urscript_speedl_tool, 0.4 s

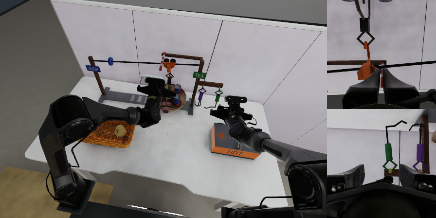R 303 562 459, 15 47 87, -99 3 15, 58. L -2 491 552, 14 8 99, -99 -1 15, 5. Camera 758, 2 78 62, 100 -3 0

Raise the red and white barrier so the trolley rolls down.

speedl(in_tool([-0.001, -0.008, -0.026, -0.03, 0.04, 0.04]), a=5) # right
rq_move(107) # right
speedl(in_tool([0.000, 0.000, 0.000, 0.00, 0.00, 0.00]), a=5) # left
rq_move(246) # left
